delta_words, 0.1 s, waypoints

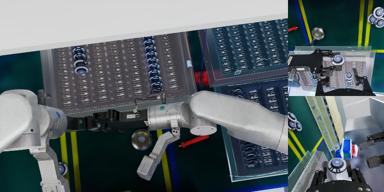R -117 855 123, -97 23 -6, -24 -94 23, 40. L -143 787 107, 19 98 10, -98 20 -10, 49. Camera 1021, 0 98 22, 100 0 0

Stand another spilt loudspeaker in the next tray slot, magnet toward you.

R left 1 down 5 near 3 tipnear 15 cw 3 tipright 2 close 11 L right 4 down 5 near 4 tipleft 1 open 1
